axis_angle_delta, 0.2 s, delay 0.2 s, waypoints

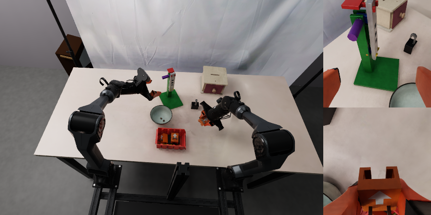R 270 -184 119, 14 29 -95, -77 -57 -29, 39. L 404 89 215, 47 -73 -50, -84 -54 1, 90. Camera -193 48 943, 54 0 -84, 2 -100 2

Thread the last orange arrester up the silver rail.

right position: 1.9 0.6 0.7; rotation: -0.20 -0.84 0.51 13.5; gripper: 0.0
left position: 0.0 0.1 0.0; rotation: -0.24 0.59 0.77 0.1; gripper: 9.0
